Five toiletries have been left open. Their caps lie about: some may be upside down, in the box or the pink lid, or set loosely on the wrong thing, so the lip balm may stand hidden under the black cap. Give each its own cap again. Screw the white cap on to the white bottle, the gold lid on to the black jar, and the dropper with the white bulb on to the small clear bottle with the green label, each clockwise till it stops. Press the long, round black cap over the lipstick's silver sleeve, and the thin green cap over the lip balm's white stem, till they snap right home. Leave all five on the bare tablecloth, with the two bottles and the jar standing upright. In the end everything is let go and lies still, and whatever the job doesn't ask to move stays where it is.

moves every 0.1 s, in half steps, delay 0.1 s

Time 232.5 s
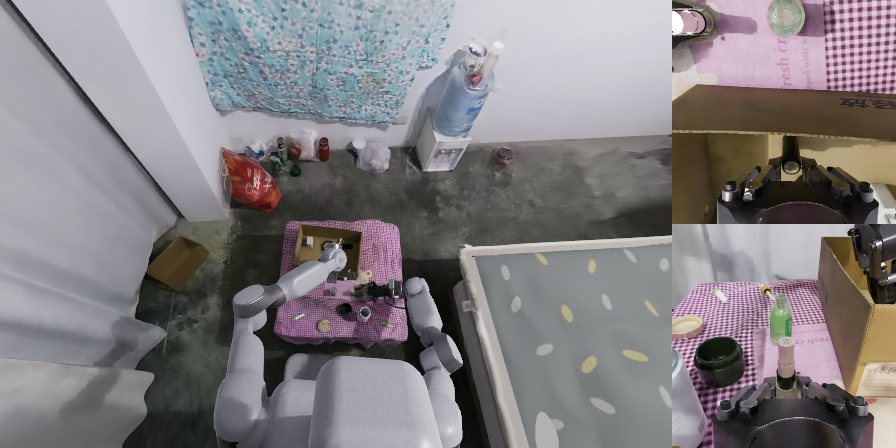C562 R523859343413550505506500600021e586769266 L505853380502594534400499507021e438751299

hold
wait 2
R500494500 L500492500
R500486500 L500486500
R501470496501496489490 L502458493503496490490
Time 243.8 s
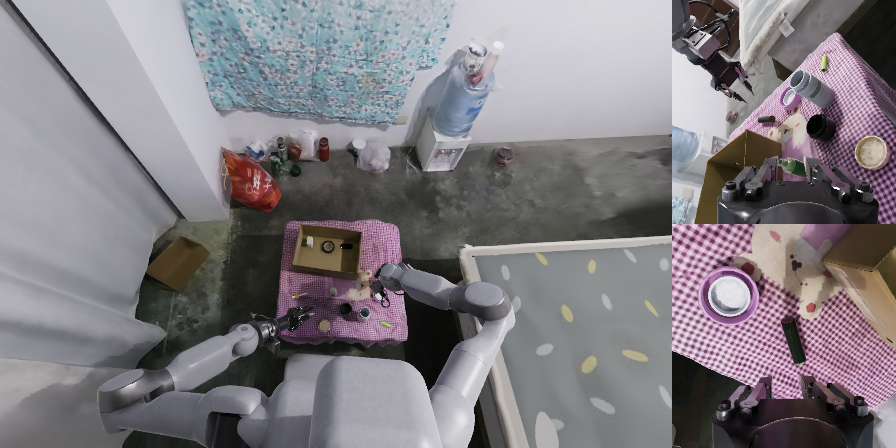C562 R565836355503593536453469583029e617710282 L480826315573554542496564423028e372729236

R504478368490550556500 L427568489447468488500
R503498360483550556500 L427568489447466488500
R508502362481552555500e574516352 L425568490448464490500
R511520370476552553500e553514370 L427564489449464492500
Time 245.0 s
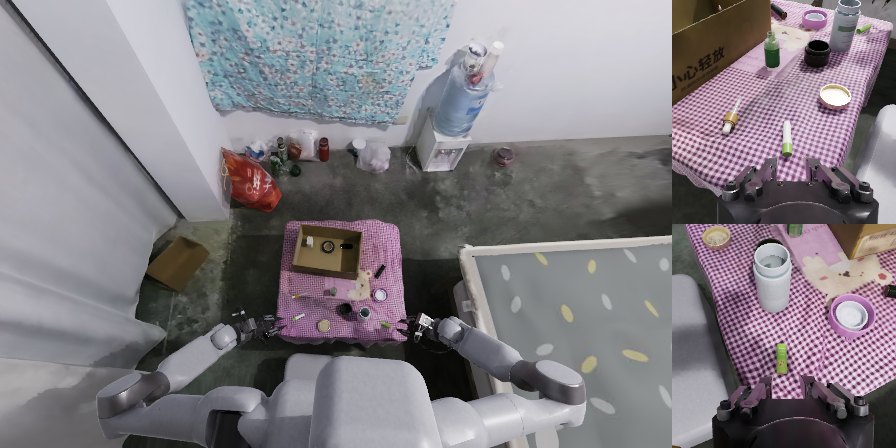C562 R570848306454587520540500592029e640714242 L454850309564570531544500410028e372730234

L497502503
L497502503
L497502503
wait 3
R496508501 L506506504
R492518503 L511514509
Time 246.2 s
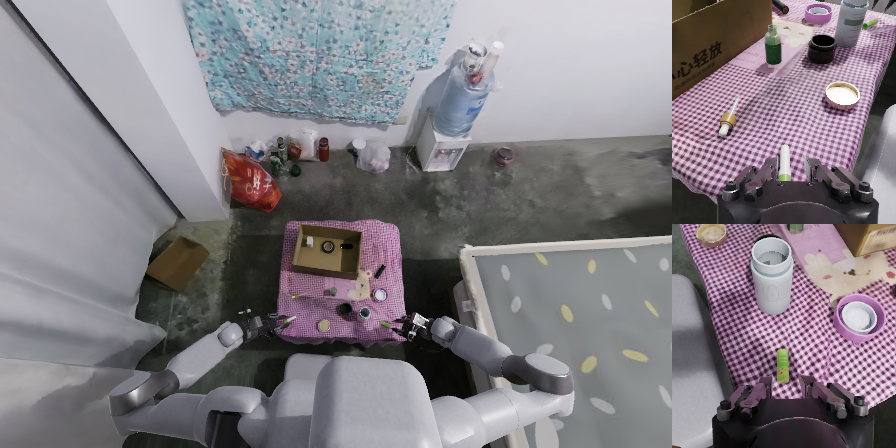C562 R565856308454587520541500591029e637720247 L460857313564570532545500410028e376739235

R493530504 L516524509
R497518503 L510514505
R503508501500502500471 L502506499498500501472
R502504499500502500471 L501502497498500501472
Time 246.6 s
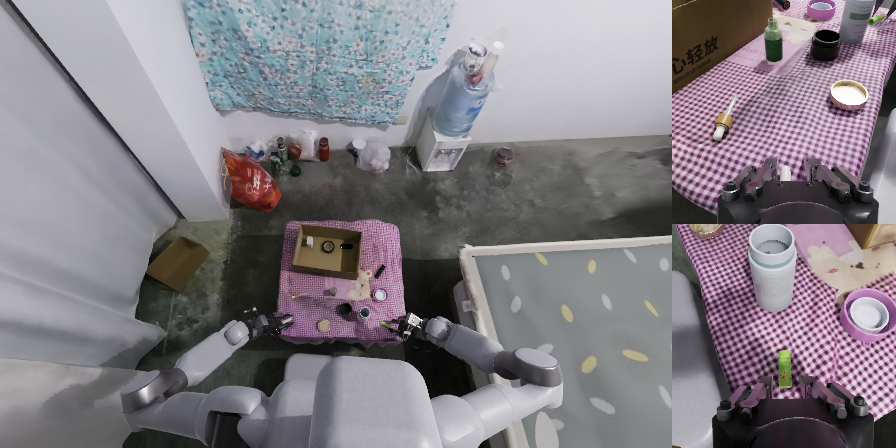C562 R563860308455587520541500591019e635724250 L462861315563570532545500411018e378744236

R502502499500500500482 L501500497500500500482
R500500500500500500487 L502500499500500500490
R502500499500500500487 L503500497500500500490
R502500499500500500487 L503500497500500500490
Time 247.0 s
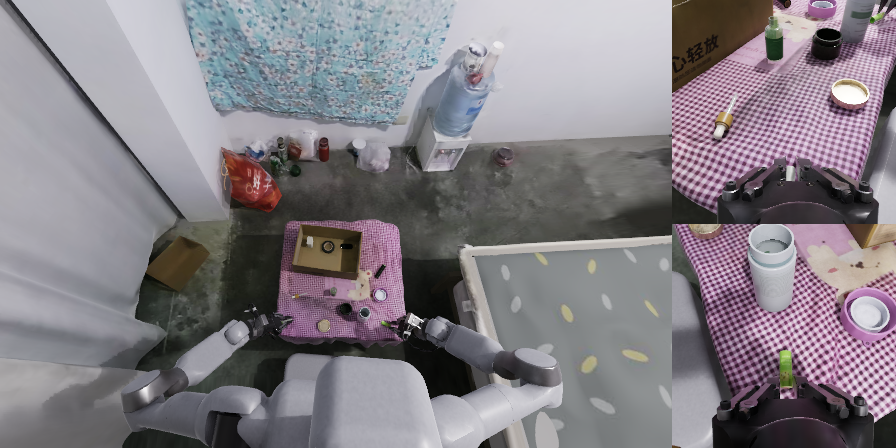C562 R563860308454587520541500591014e635724250 L461861315563571532545500411011e378744236

L503500497
L503500497
L503500497
L503500497
hold
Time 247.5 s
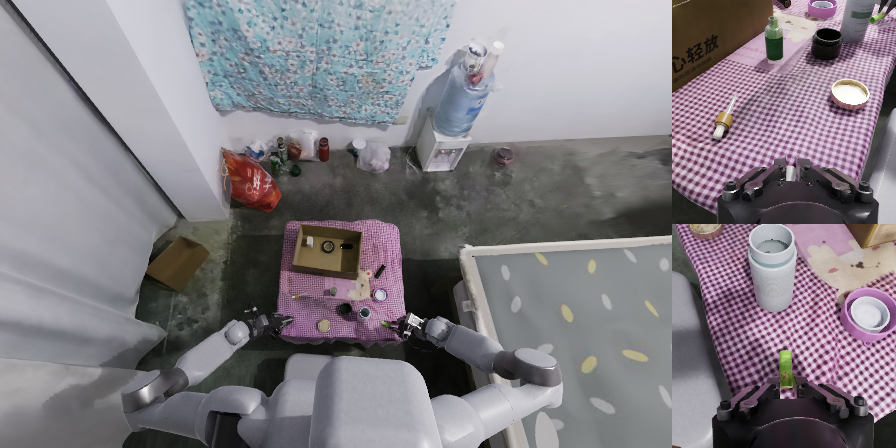C562 R563860308454587520541501591014e635724250 L462861315563571532545500411011e378744236

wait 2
L499500498500500500518
L499500498500500500518
L499500498500500500515
L500500500500500500505
hold
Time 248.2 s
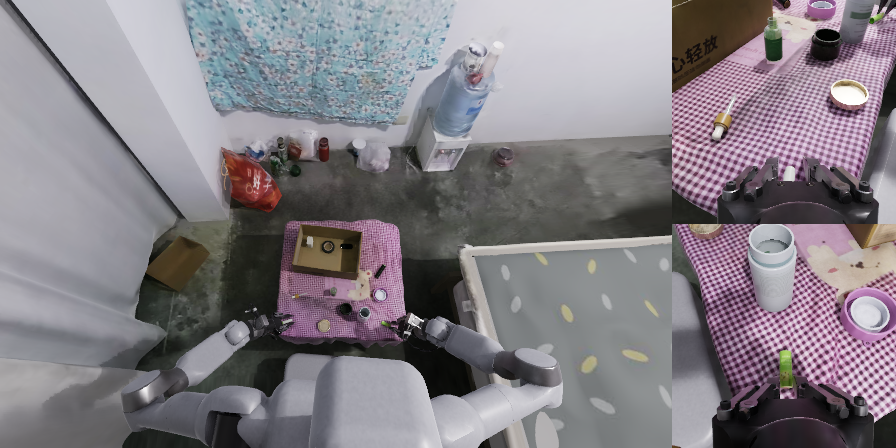C562 R563860308454587520541501591014e635724250 L462861315563571532545500411027e378744236

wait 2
R500498500 L497494499
R500494500 L495488497
R498484501 L478478493500504500500
R496474501 L465470491500506500500
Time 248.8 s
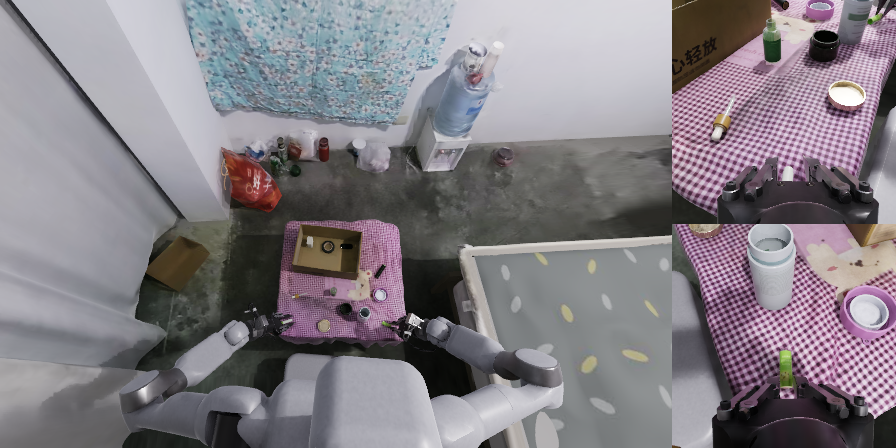C562 R564859308455587520542501591014e636722249 L460858313564571530543500410027e376739236

R495466504 L437466488500512500500
R494460502 L421466480500518500500
R492460503 L408476483499518503500
R492464503 L411482486501516502500
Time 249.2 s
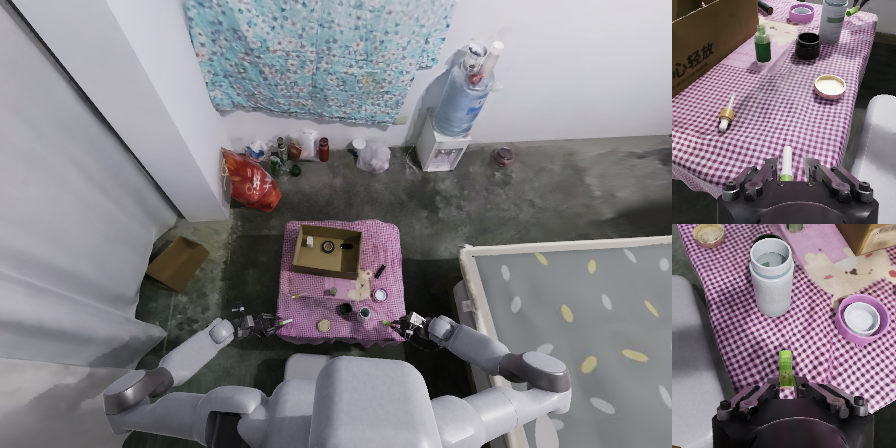C562 R564852308455587520542501591014e637719247 L446852308568570521531499405027e373732236

R492472503 L435488497503510501500
R494480502 L453496499501506502500
R494488502 L482496502
R496494501 L489498506
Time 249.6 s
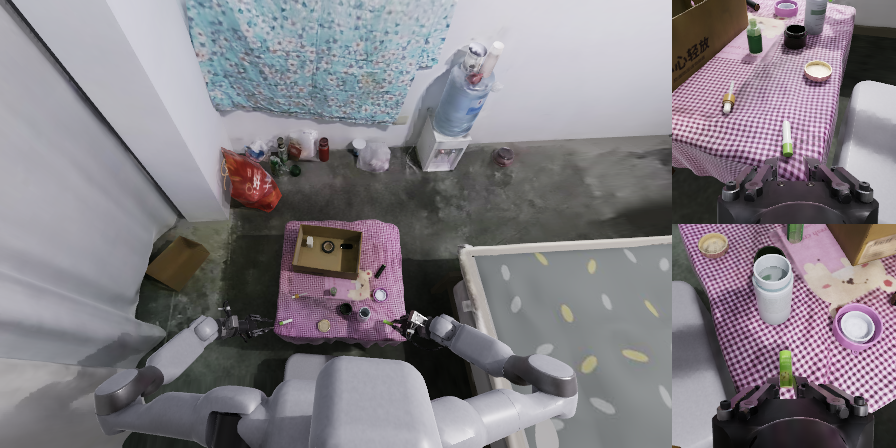C562 R564849308455587520542501591014e638717245 L439851307569570518527499404027e371728236

R496496501 L496498506
R496496501 L496498506
R496498501 L496498506
L496498506
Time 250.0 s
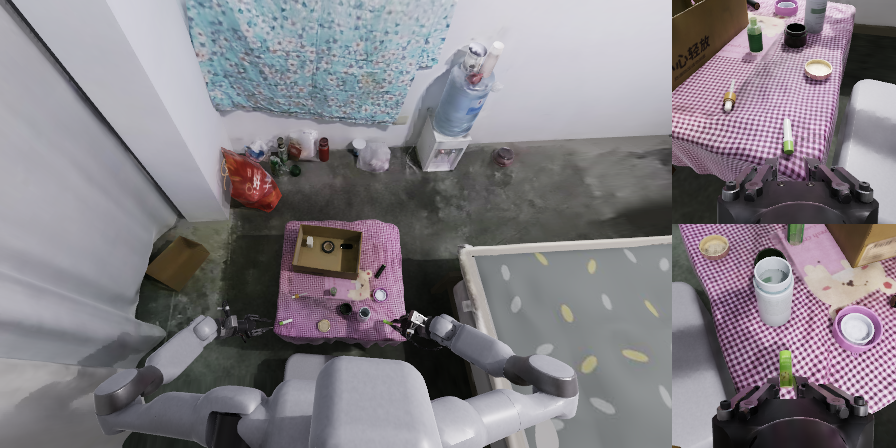C562 R564849308454587520541501591014e638717245 L439851307569570518527499404027e371728236

L496498506
L497498505
hold
hold
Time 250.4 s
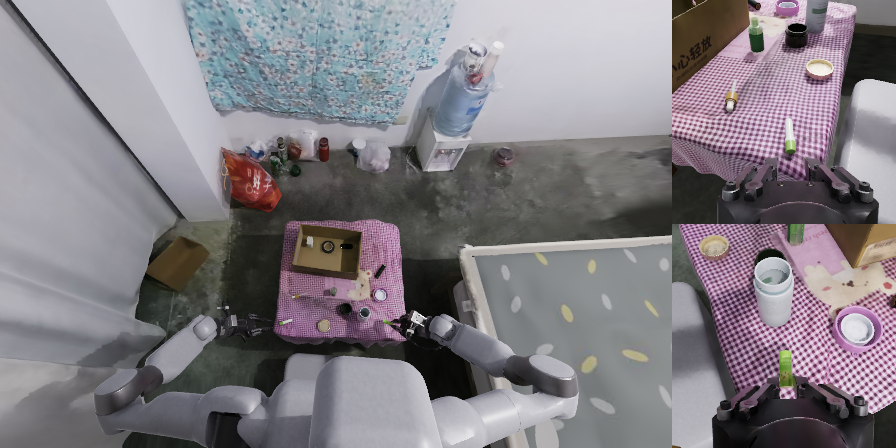C562 R564849308454587520541501591014e638717245 L439851308569570519527500404027e371729236

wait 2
L507506502
L513514502501496502500
L529530505500494500500
L545540502499496498500
L545544502
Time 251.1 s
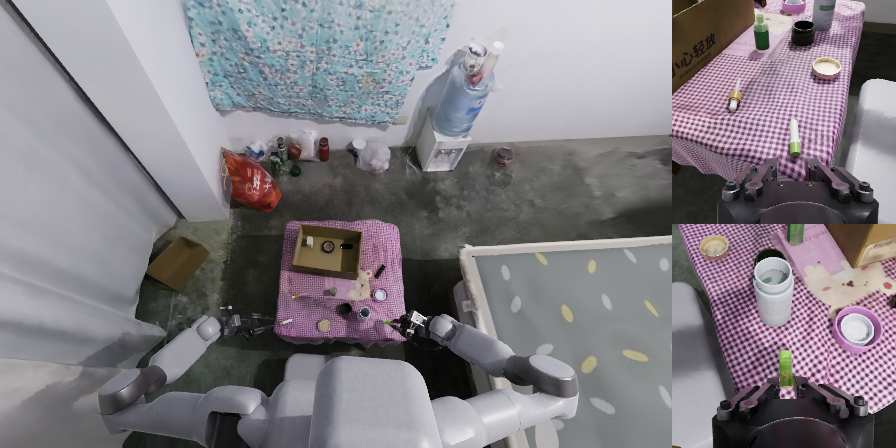C562 R564849308454587520541501591014e638717245 L444856309568570521530500405027e373733237

L536536507500498500500
L521524506
L515514501
L504508499498500501473
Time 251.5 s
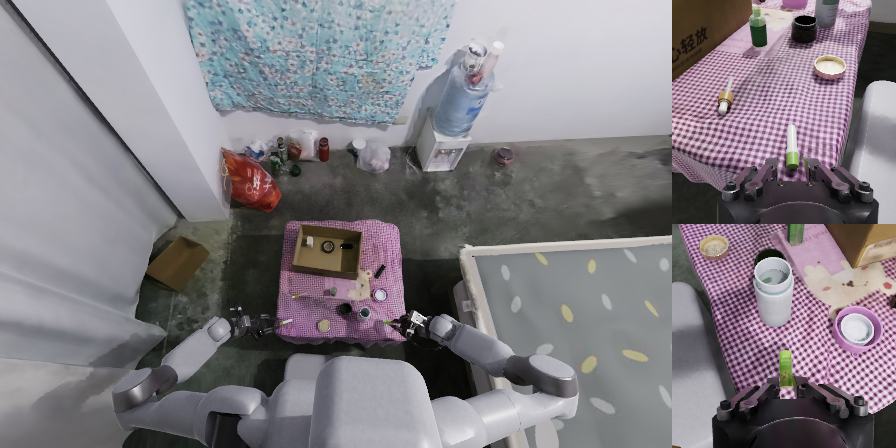C562 R564849308454587520541501591014e638717245 L448860311567571522531500405022e376739237

L504504499498500501473
L501502497500500500483
L503502497500500500488
L503502495500500500488
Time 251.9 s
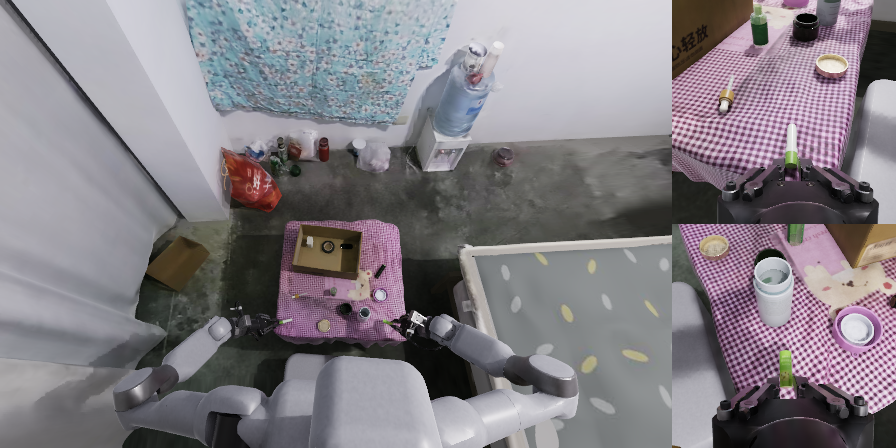C562 R564849308454587520541501591014e638717245 L448860311567571522531500405013e376739237

L503502495500500500488
L504502494
L504502494
L504502492
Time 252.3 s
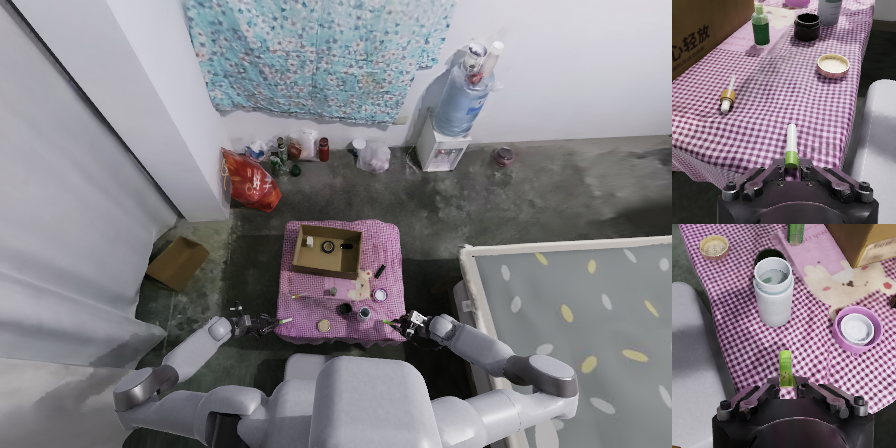C562 R564849308454587520541501591014e638717245 L448860311567571522531500405013e376739237

L504502492
L504502494
L504502494
L504502494
L504502494
L504502494
L503502495
L503502495
L503502495
L501502496
L501502496
L501502497
L501502496
L501502496
L501502497
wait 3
R498490501 L501496497
R494482502496496501490 L501488497
R482458504492492503490 L515468499506504500490
R477438508490490501490 L527452504513506500490
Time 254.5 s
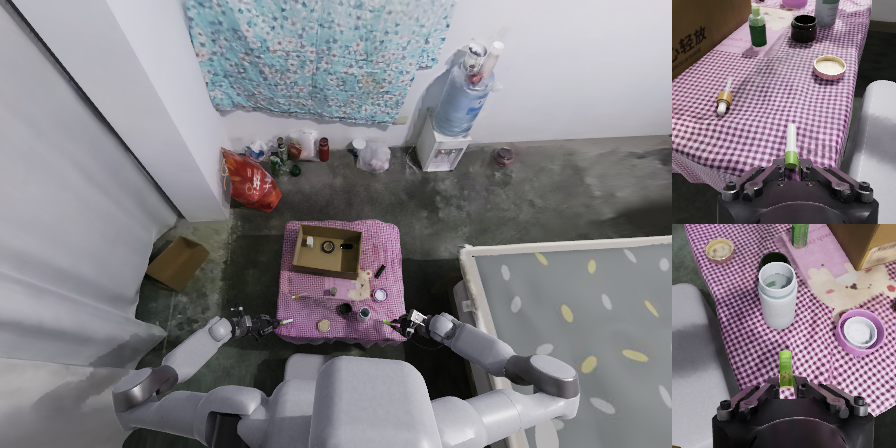C562 R562845307454587516539504592014e638715246 L449858310567571522530502405013e375737237

R461420509488484502490 L557432506521514499490
R449412511485482505490 L575422508530520500490
R431426515485480505490 L594414510538522500490
R418444515485480505490 L602414508540522501490
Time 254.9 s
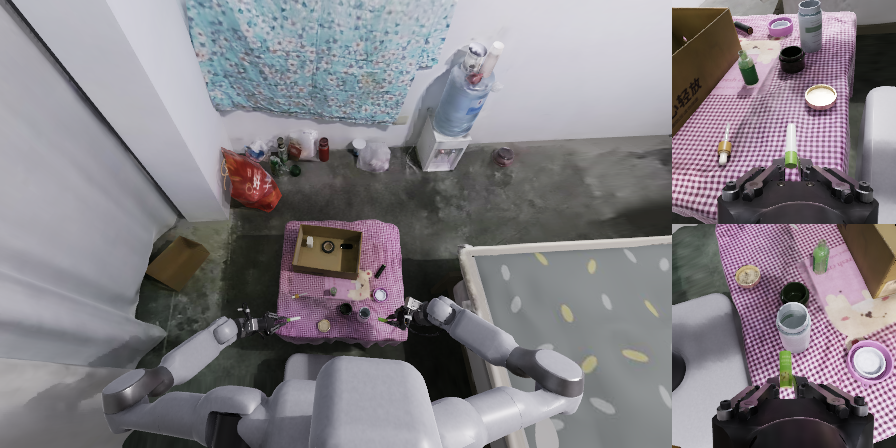C562 R550828308450587498525517595014e636714253 L464843312569566529516525405013e373732236

R405466513483480506490e464528575 L608414506541524503490
R403478518483482506490e453534586 L608414506543524502490
R402480516483484506490 L606416506540520501490
R410476516484486503490 L606420506539518502490e511528494
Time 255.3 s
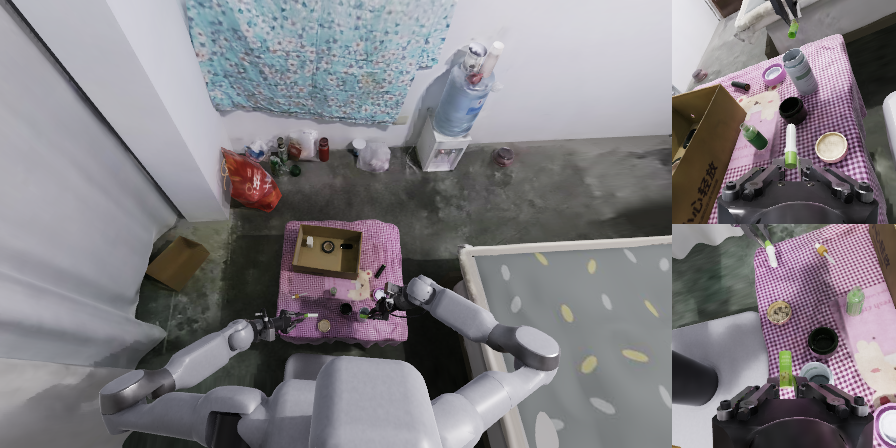C562 R532824310448584481512529595014e629717266 L482829314572560536502550413013e373733236

R431474519491490503490 L590434505530514502490e515534495
R446476514492492503490 L576446506523510501490
R472488510496496501490 L547468503513506500490
R481494506 L530482502506502500490
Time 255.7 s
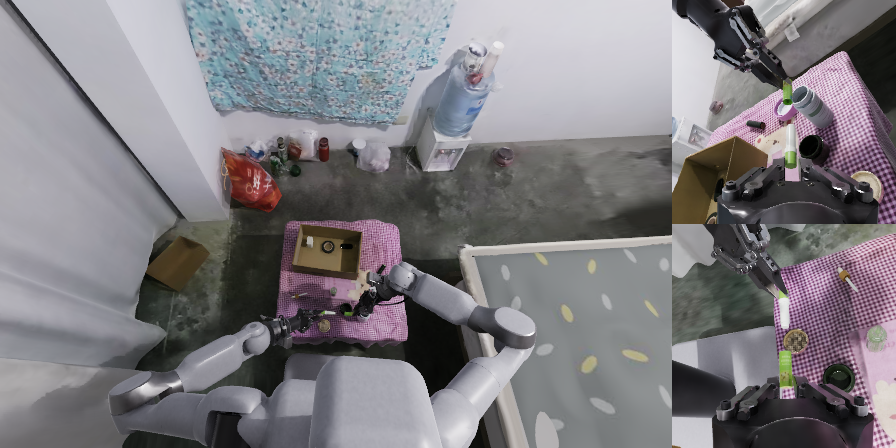C562 R519819312448581473505534594014e622719277 L497820314574555540495563423013e375738236

R495500504e494488513 L511494502
Re495488510 L507494502
L501496502
L501496502
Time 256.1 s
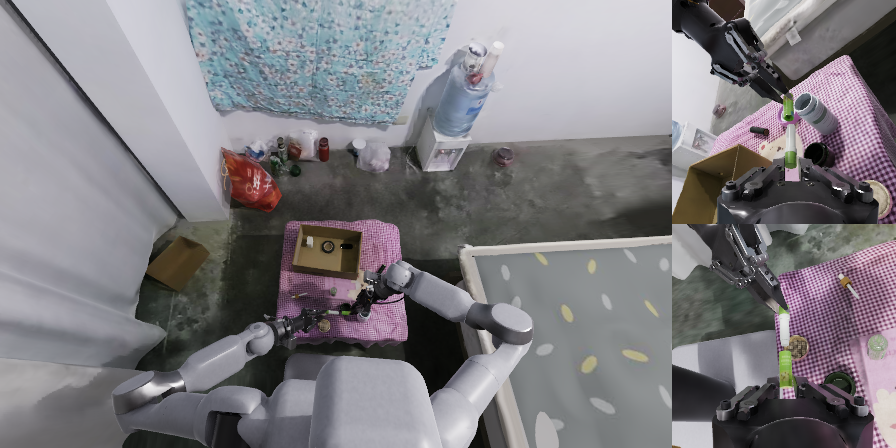C562 R519819312448581474506534594014e621718278 L498819314573555540494564423013e376739236

L501496502
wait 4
R497500499 L501500502
L503500501
R493500498 L507500502
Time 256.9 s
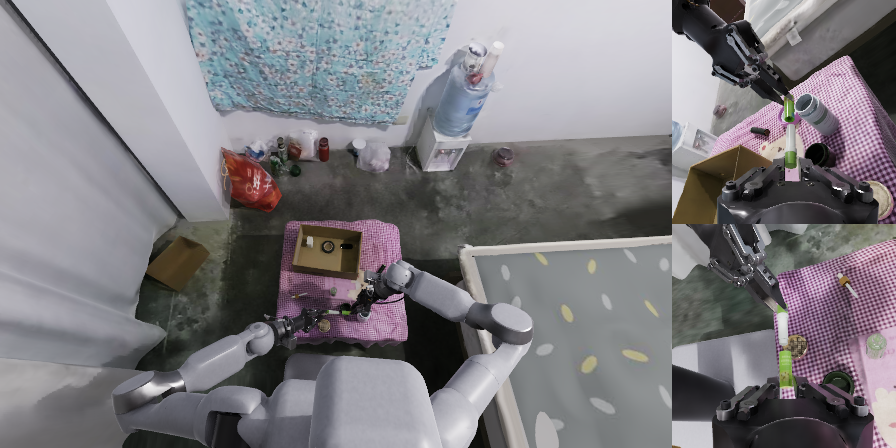C562 R519819312448581474506534594014e620718279 L498819314573555540494564424013e376740236

R489500498 L513500500499500498490
R482500498e489486518 L518500498
R478500499e486484522 L522502497
R477500501 L527500497
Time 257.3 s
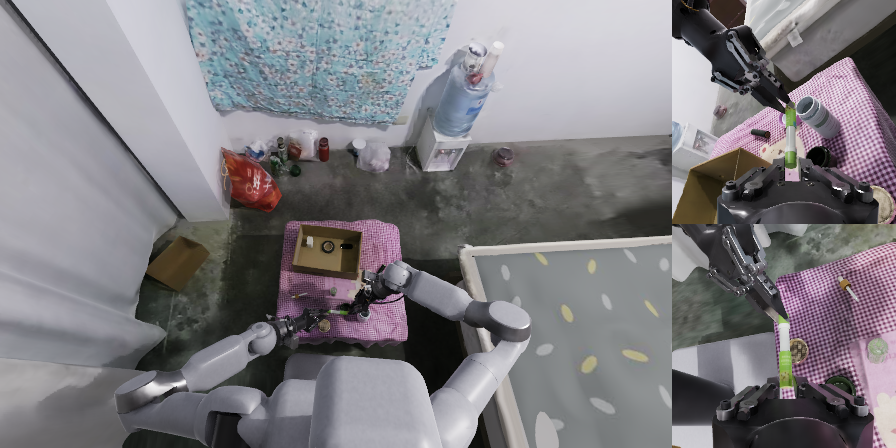C562 R516820313449582474507534594014e618717281 L501820315573555541495564423013e377742236

R472498499 L531498498
R465494497 L538494493
R470496498 L533494493
R475496496e484484520 L527494493
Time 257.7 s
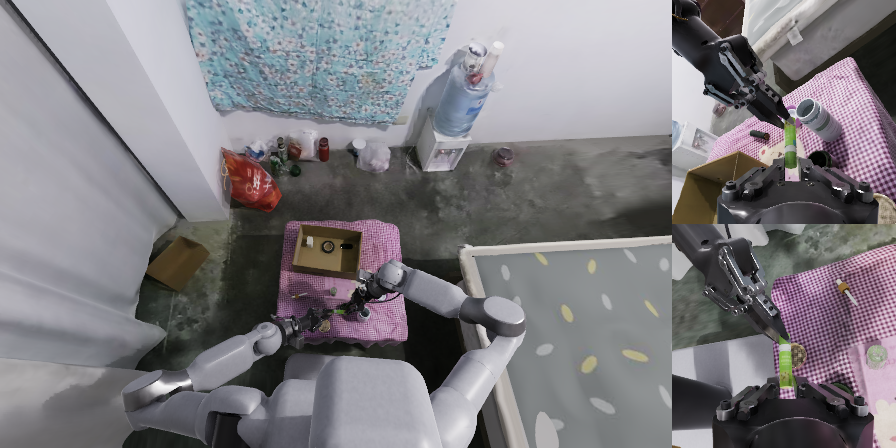C562 R513821314450582475508534594014e616716284 L504821315572556541494564423013e379745237

R473492494e484478520 L527490493500504494490
R477488493497498505490 L527486491500504494490
R476488491498498507490 L526486489500504494490
R482488491498498507490 L521484488500504494490
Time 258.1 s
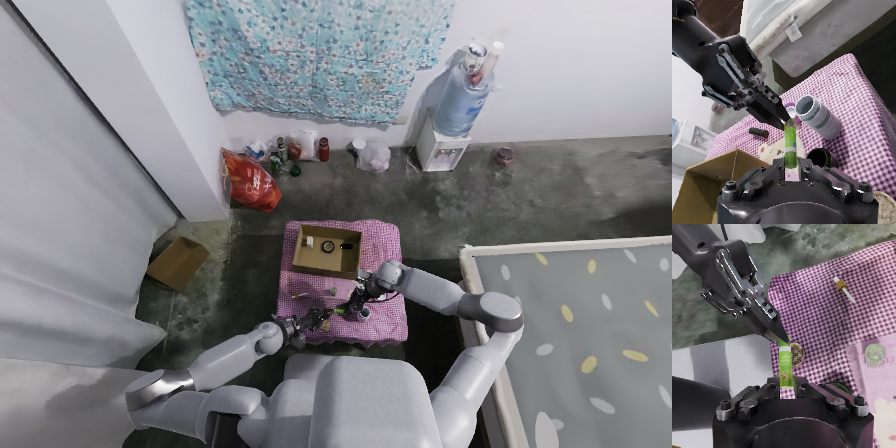C562 R513821314450583475508534594014e615714286 L504821316572556541494564423013e380745237

R486488490498496507490 L517484488500504494490
R494488489500496506490 L509484489500504494490
R503488490e504480501 L499486492500502494490
R506492492e503476503 L496490493
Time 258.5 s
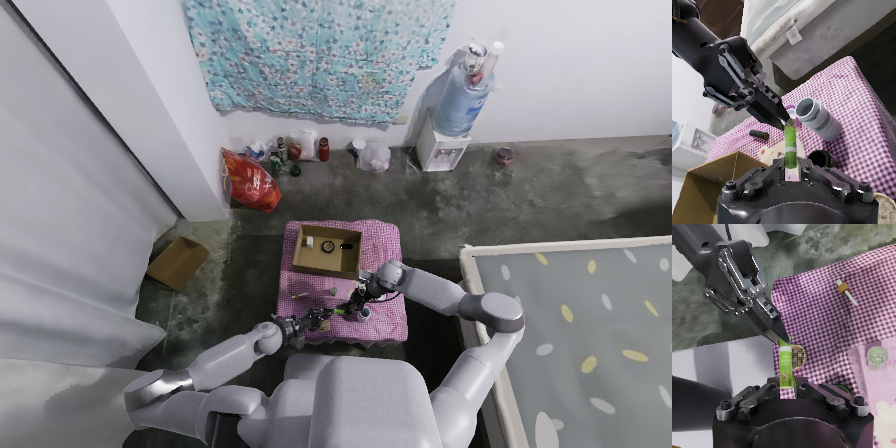C562 R513819313448581474506534594014e615713285 L504819314574554540495564423013e379744237

R509496495 L493494498
R508502497 L494500500
R506502498 L494502502
R506504498 L494502502
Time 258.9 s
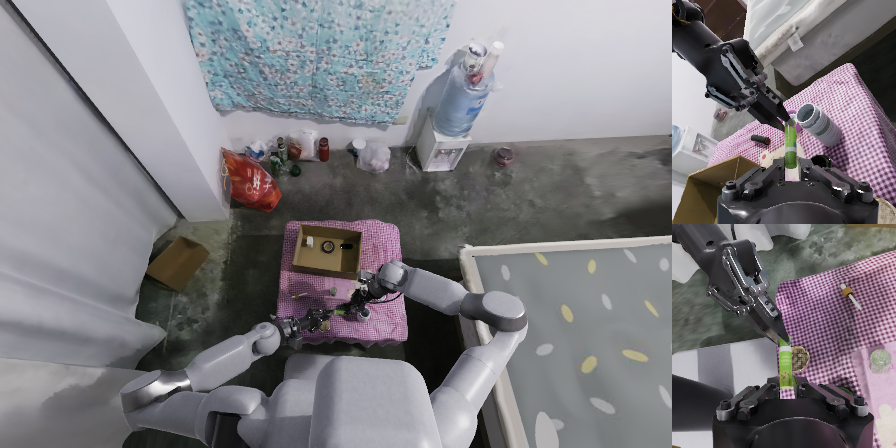C562 R513818312447580473505534594014e616711286 L504819314575553540495564423013e378743237

R506504498 L494502502
R506504498 L494502502
R506504498 L494502502
R506502498 L494502502
R506502500 L495502504
R506504500 L495502504
R504504501 L495502504
R504504501 L495502504
R504504501 L495502504
R504504501 L497502503
R504504501 L497502503501500502517
R504504501 L495502504501500502517
R504502501 L497502503501500502514
R494494500
R494494500
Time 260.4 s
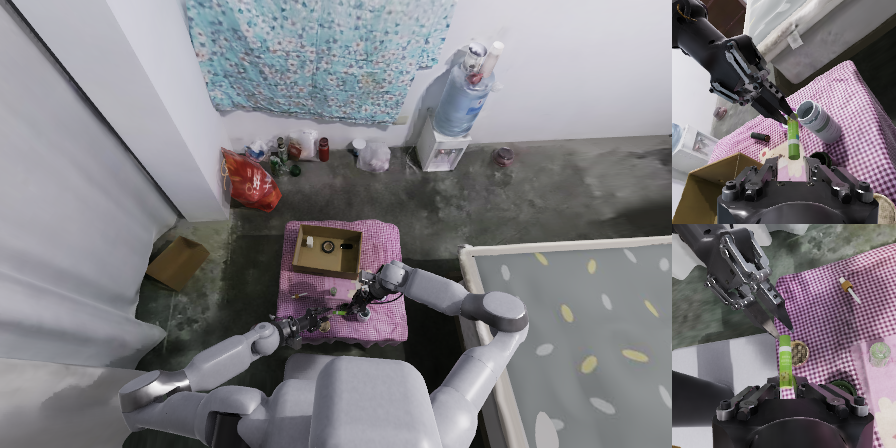C562 R515820312448581473506534594014e616711285 L503819314574554540495564423028e378743236

R494494500
R492494501
R494496500 L499496496
R496498499 L492494494
R496498499 L472484486
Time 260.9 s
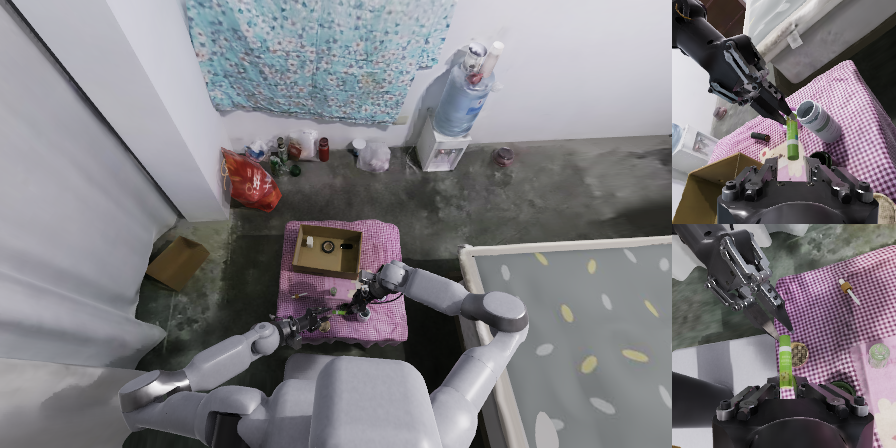C562 R515820312448581474506534594014e616710285 L502819314574554540494564424028e377740236

R496498499 L458474481
R508498499e499482504 L444472477
R521500499e504478499 L441470476
R558506502506496500490 L452480483
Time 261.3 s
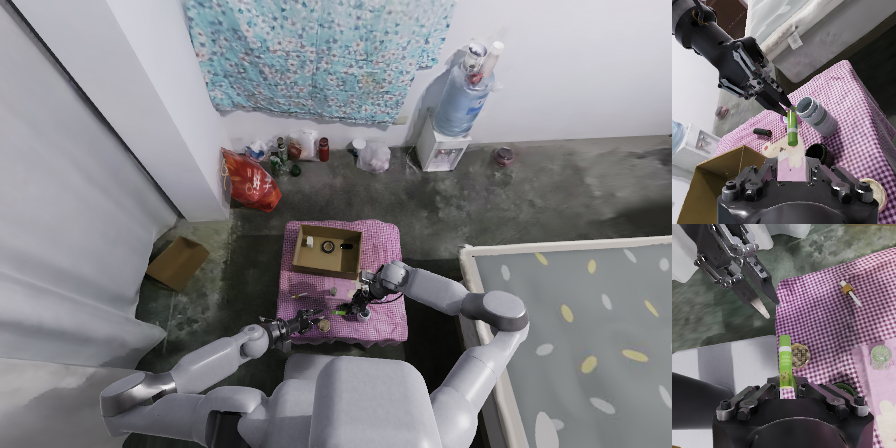C562 R516819312447581473505534594014e618709284 L491813311574554540495564424028e372730235

R585508501511492501490 L468486488
R614510501515492499490 L487492492
R623506501515490501490 L496496495
R626510499515488501490 L503498497
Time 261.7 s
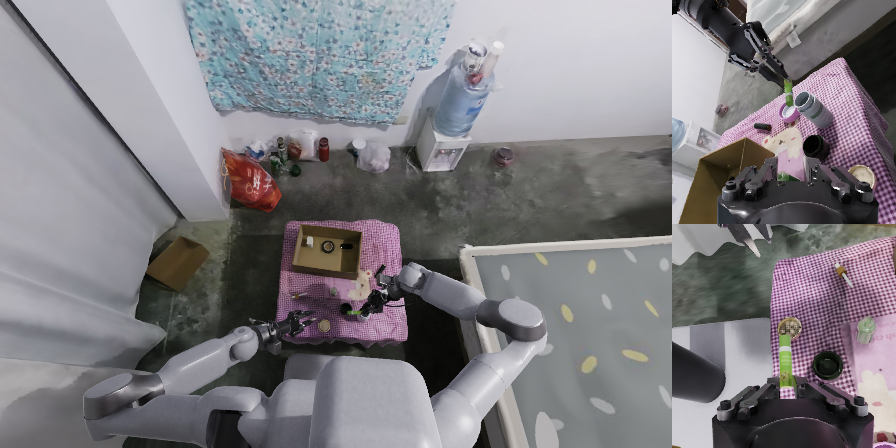C562 R536821312448582478498525597014e625705276 L487812309574554540494564424028e369722234

R621516503517488501490e545502432 L503498497
R603546505518490498490e531520447 L503498497
R585572503516490499490 L503498497
R563600498515488499490 L503498497
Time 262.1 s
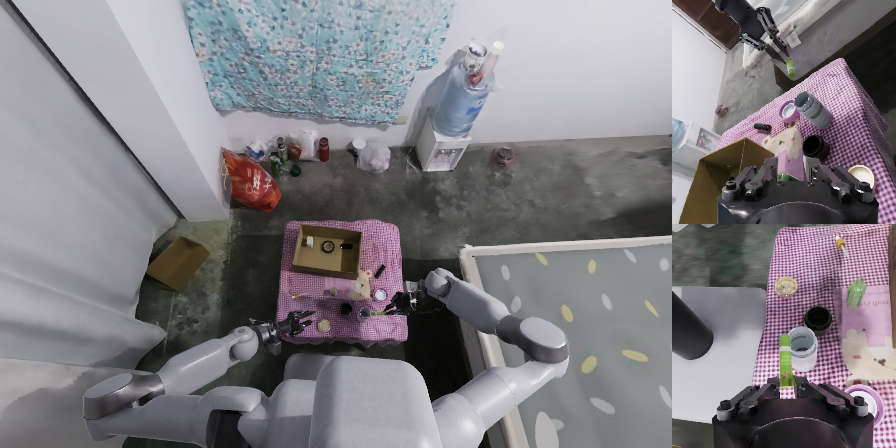C562 R558831313450585485487510599014e631708267 L487812309574554540494564424028e369722234

R558618502515490499490
R545620495512490498490
R542612499509492497490e480564509
R527584499506496498490e482556504
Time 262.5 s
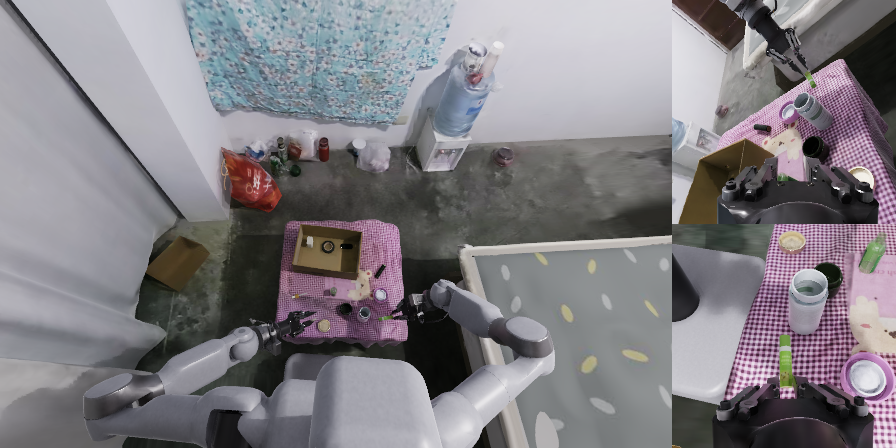C562 R565851313451586488480502598014e628716268 L487812309574554540494564423028e369722234

R517562501504500499490
R510536503
R505520503
R505508503
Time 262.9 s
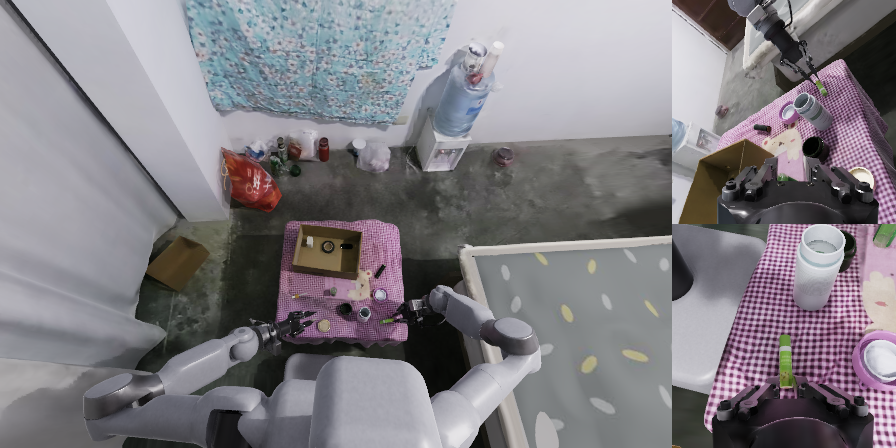C562 R567860313451587490480500598014e626723269 L487812309574554540494564423028e369722234

hold
hold
hold
R500500500500500500514
R500500500500500500514
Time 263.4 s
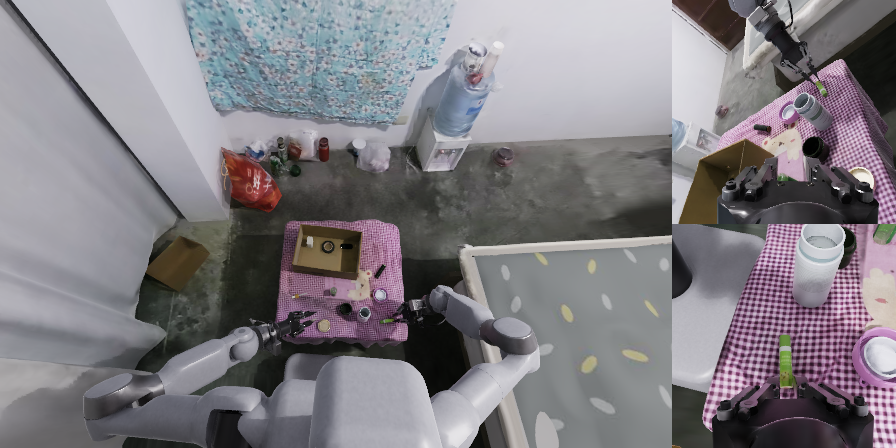C562 R567860313451587490480500598015e626723270 L487812309574554540494564423028e369722234

R500500500500500500512
hold
hold
hold
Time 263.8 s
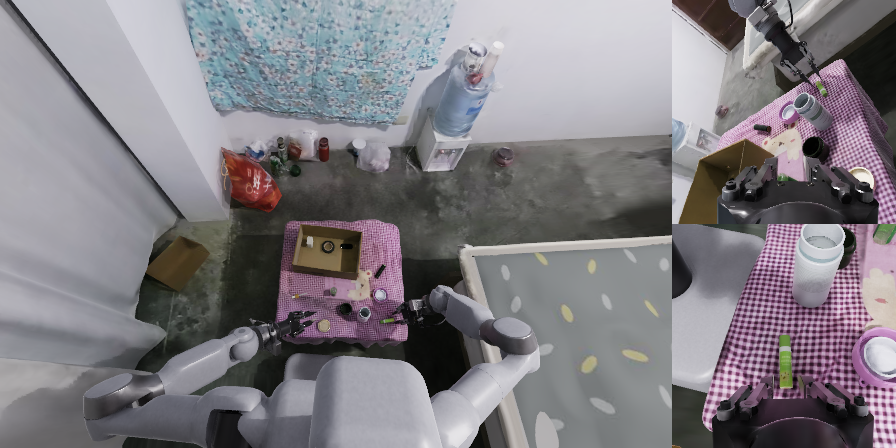C562 R567860313451587490480500598027e626722270 L487812309574554540494564423028e369722234

hold
R502492499
R504484501
R498468520501500491500
R491456537504500482500
R466446568508498468526
R456448587510498454526
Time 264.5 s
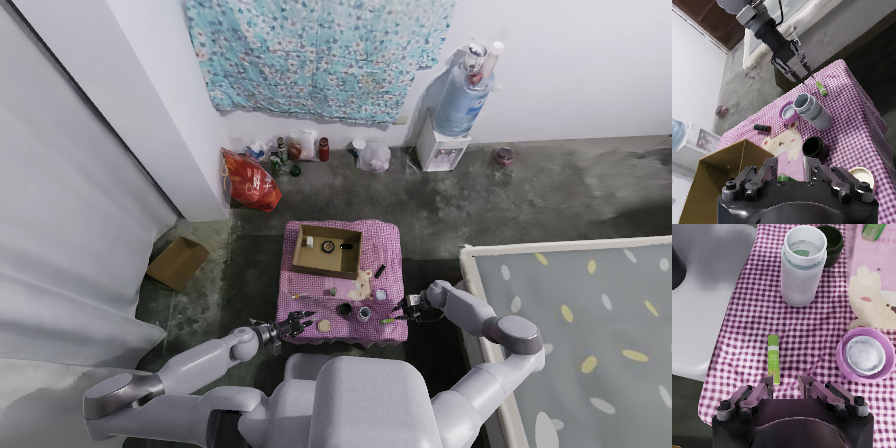C562 R569854321465593492482501598034e624718274 L487812309574554540494564423028e369722234

R439450599512496454519
R445458593510496454505e421492586
R465474565506498466500e436500562
R475482544506500479500
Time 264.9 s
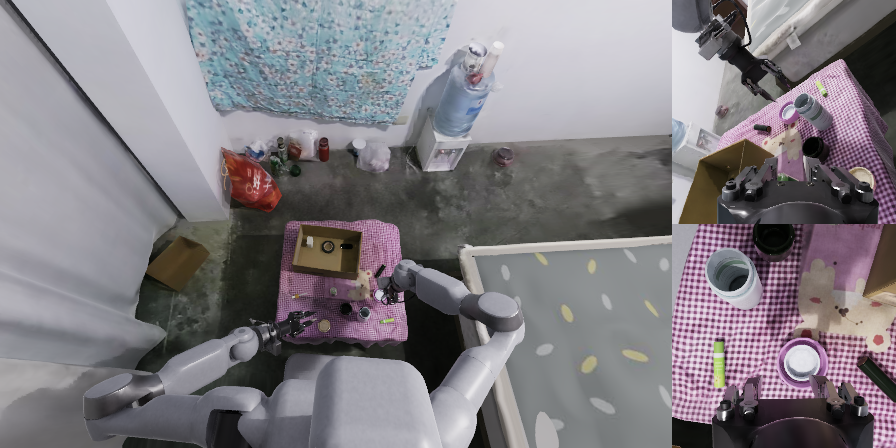C562 R557845339497600499480501598052e613714287 L487812309574554540494564423028e369722234

R501492521502502489500
R498496507
R504500501
hold
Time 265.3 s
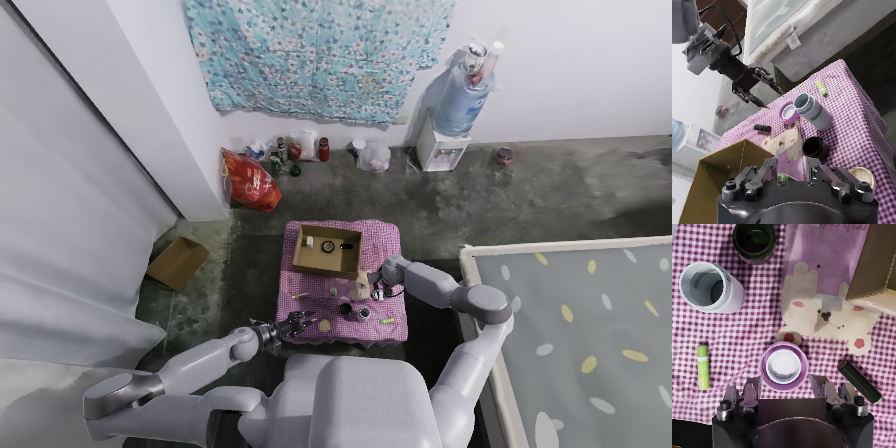C562 R557845341500600499480501598052e609714291 L487812309574554540494564423028e369722234

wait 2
R502506499500492500500
R502514499500484500500
R503530501499476498500
R500542500499470498500
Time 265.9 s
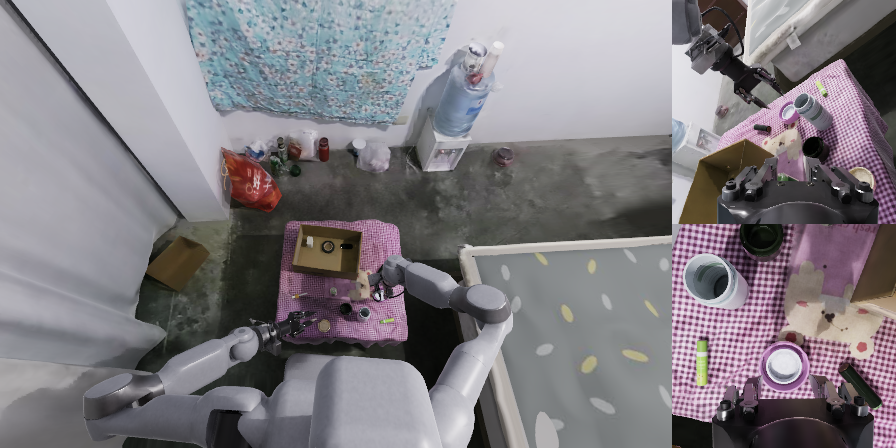C562 R557847341500600499470500595052e608715291 L487812309574554540494564423028e369722234

R503550497500474500500
R506550498500478500500
R506540500499488498500
R503528501
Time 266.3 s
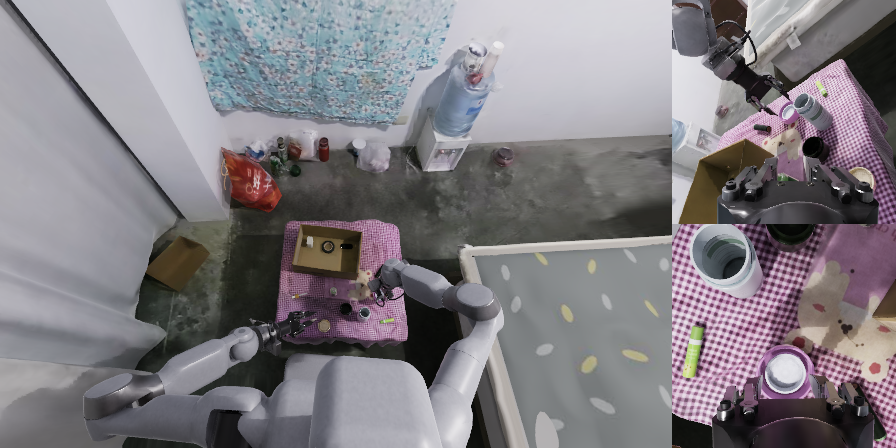C562 R557857340500600499456501590052e604719293 L487812309574554540494564423028e369722234

R501516502
R500512500
R500506500500500500460
R500502500500500500460
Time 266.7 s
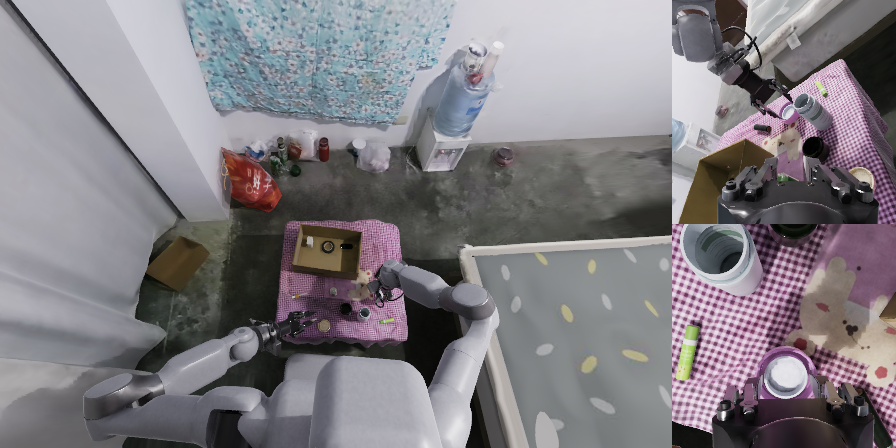C562 R557859341500600499456501590048e603720294 L487812309574554540494564423028e369722234

R501500502500500500460
R500500500500500500460
R501500502502500499460
hold
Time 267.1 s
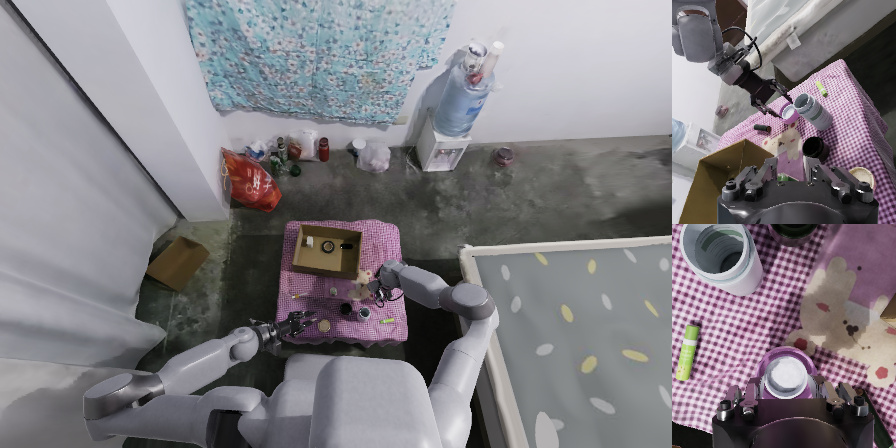C562 R557859341500600499456501590048e603721294 L487812309574554540494564423028e369722234

hold
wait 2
R499492498 L501496502497500497500
R499484498 L503492501494500494500
R497462499501500502490 L504486505487502487500
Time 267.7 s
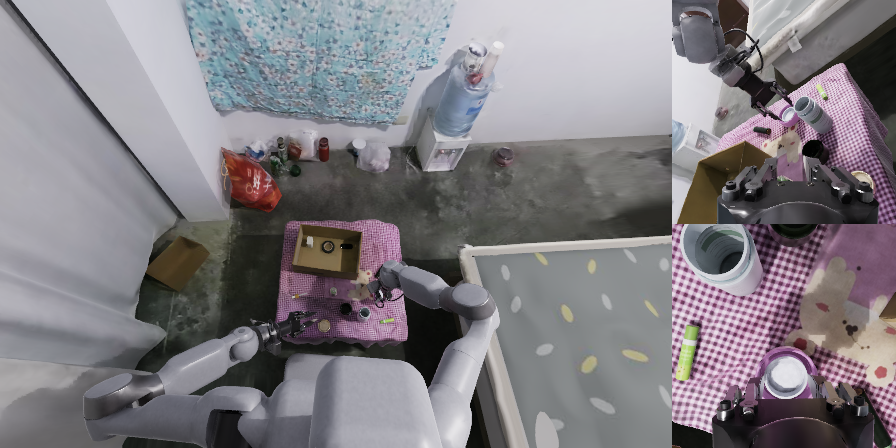C562 R557858341501600500456500590048e605719293 L488811308576553538496562422028e369722234

R495446497499500504490 L506480506482504483500
R481424487506496519490 L508470512475508477538
R464410476511494532490 L513462513467510471538
R451400455516492547490 L513458519463510470527
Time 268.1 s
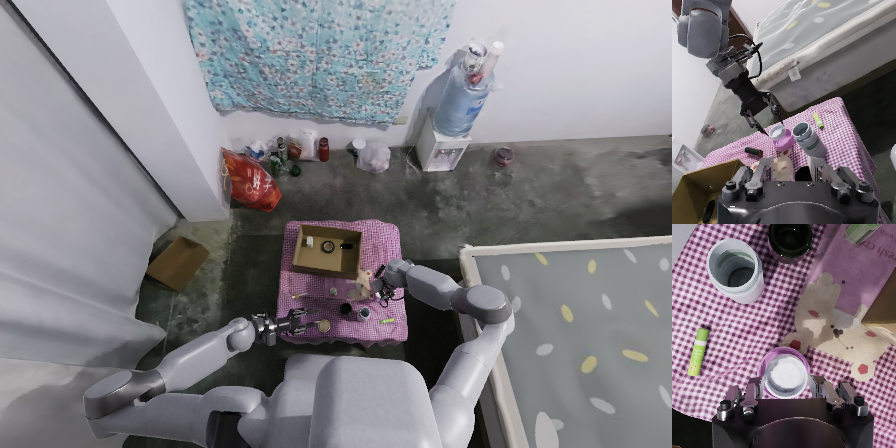C562 R554841338484599506455488588048e617712282 L492803307588543521501541409060e371726237

R431392447522488558490 L515456518460512469509
R432388437526488563490e600490358 L517454520459514472500
R427388434527488567490e580502361 L515456520457516474500
R429390433526490565490 L517456518456518475500
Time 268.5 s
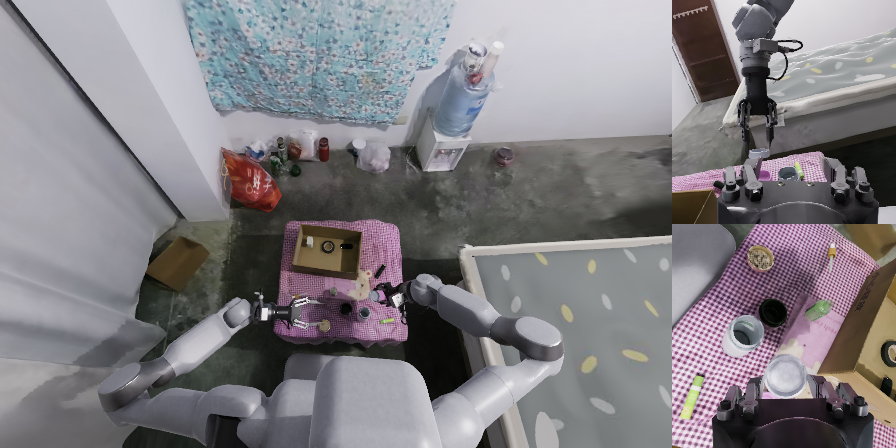C562 R542821329446582519460455580048e633708262 L496794308596529501497515401065e374733242

R431392435528490564490 L518458517452518478500
R434390436530492564490 L520458516454520482500
R438394435529494562490 L522458514456522483500e549558557
R439396438529494562490 L521466512464520487500e548546553
